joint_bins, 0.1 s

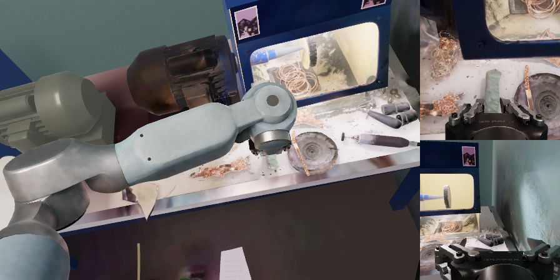R joints -96 77 32 129 9 -15 -2, 422 -204 182, 95 15 -27, 16 -99 2, 104. L joints 2 -57 47 -90 -131 15 -77, 519 131 25, 27 8 -96, 27 -96 0, 28. Camera 122 37 740, 48 30 -82, 22 -95 -22

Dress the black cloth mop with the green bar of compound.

128 128 128 128 128 128 128 255 127 128 130 129 127 127 128 0
